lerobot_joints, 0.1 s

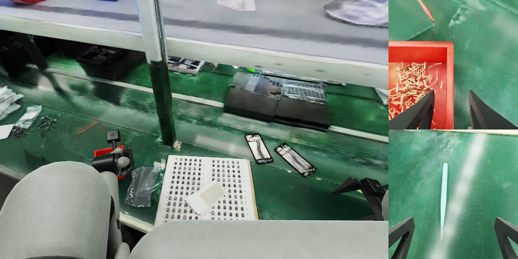R joints 23 77 3 -80 26 -46 -79, 307 -390 85, 0 74 -67, 100 0 1, 88. L joints 17 12 17 -112 12 53 0, 506 353 56, 65 17 -74, 26 -96 0, 37. Torso joints 680. Base. Camera 63 60 683, 69 2 -72, 1 -100 -1
{"right_j1.pos": 22.5, "right_j2.pos": 76.6, "right_j3.pos": 3.0, "right_j4.pos": -80.1, "right_j5.pos": 26.3, "right_j6.pos": -45.7, "right_j7.pos": -79.4, "right_grip.pos": 98, "left_j1.pos": 17.3, "left_j2.pos": 11.8, "left_j3.pos": 17.4, "left_j4.pos": -112.1, "left_j5.pos": 12.0, "left_j6.pos": 52.7, "left_j7.pos": 0.1, "left_grip.pos": 41, "t1.pos": 680.0, "forward.pos": 0.0, "left.pos": 0.0, "turn_left.pos": 0.0}

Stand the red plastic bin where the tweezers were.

{"right_j1.pos": 22.5, "right_j2.pos": 76.6, "right_j3.pos": 3.0, "right_j4.pos": -80.1, "right_j5.pos": 26.3, "right_j6.pos": -45.7, "right_j7.pos": -79.4, "right_grip.pos": 100, "left_j1.pos": 17.4, "left_j2.pos": 11.7, "left_j3.pos": 17.4, "left_j4.pos": -112.6, "left_j5.pos": 12.0, "left_j6.pos": 53.2, "left_j7.pos": 0.1, "left_grip.pos": 42, "t1.pos": 680.0, "forward.pos": 0.0, "left.pos": 0.0, "turn_left.pos": 0.0}
